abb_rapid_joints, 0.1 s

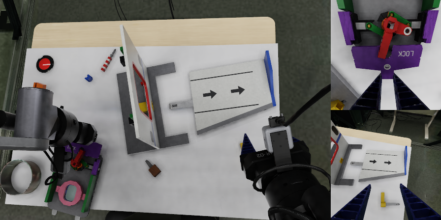R joints 46 -40 -10 -138 -49 35 -103, 244 -320 200, 72 19 -67, 25 -97 0, 60. L joints -63 44 -97 -102 -130 -58 11, 259 140 35, 0 3 -100, 19 98 3, 24. Camera 155 -203 856, 21 13 -97, 3 -99 -13
T_ROB_R: MoveAbsJ [46.0,-39.8,-10.5,-137.9,-48.6,34.6,-102.5], vmax, fine, tool0;
T_ROB_R: g_MoveTo 59.9;
T_ROB_L: MoveAbsJ [-62.9,43.9,-97.1,-101.9,-129.7,-58.2,11.4], vmax, fine, tool0;
T_ROB_L: g_MoveTo 23.7;

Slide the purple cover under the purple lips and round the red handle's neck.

T_ROB_R: g_MoveTo 60.4;
T_ROB_L: MoveAbsJ [-61.8,44.1,-97.8,-104.3,-134.6,-59.6,7.6], vmax, fine, tool0;
T_ROB_L: g_MoveTo 0.0;
